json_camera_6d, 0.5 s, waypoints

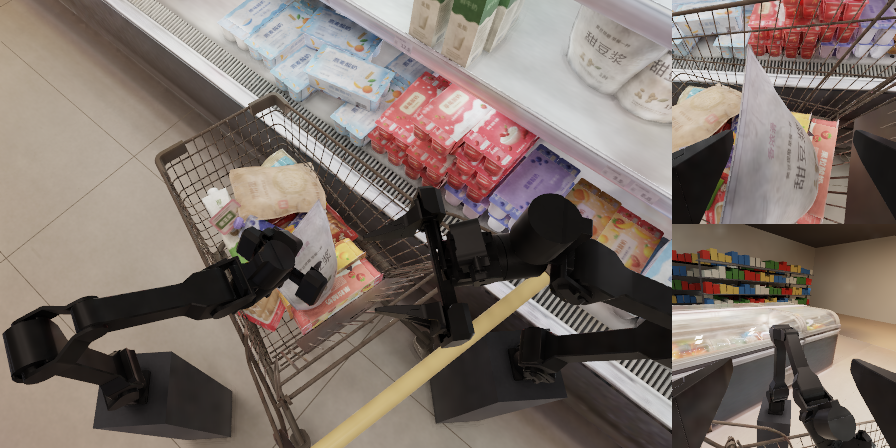R 50 57 569, -99 11 -8, -13 -91 39, 85. L -73 58 966, 44 -30 84, 81 54 -23, 86. Camera 1206, 0 -44 -90
{"right": {"position": [0.050, 0.057, 0.569], "rotation": [0.027, -0.392, -0.920, -0.132, -0.913, 0.385], "gripper": 0.085}, "left": {"position": [-0.073, 0.058, 0.966], "rotation": [0.386, -0.784, -0.486, 0.808, 0.542, -0.232], "gripper": 0.086}}

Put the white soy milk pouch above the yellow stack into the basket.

{"right": {"position": [0.050, 0.057, 0.569], "rotation": [0.026, -0.390, -0.920, -0.131, -0.914, 0.384], "gripper": 0.086}, "left": {"position": [-0.076, 0.038, 0.914], "rotation": [0.374, -0.788, -0.489, 0.815, 0.531, -0.232], "gripper": 0.086}}
